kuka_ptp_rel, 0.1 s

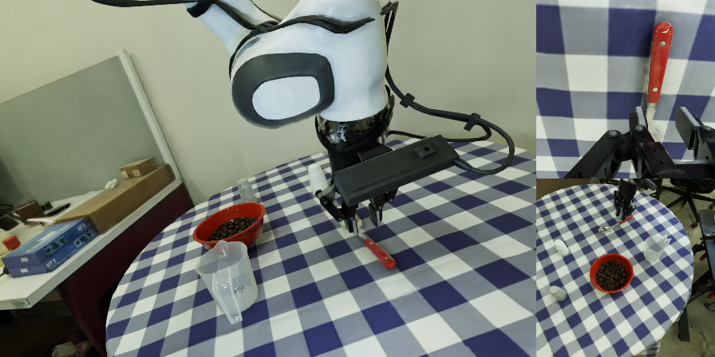R joints -11 35 -10 -116 49 152 -102, 585 -199 49, 24 20 -95, -64 77 0, 35. Camera 127 -376 326, 77 56 -31, 47 -83 -31

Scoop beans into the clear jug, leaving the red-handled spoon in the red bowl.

PTP_REL {A1 -0.30, A2 0.75, A3 0.32, A4 0.29, A5 0.60, A6 0.39, A7 -0.68}
GRIP(35.6)
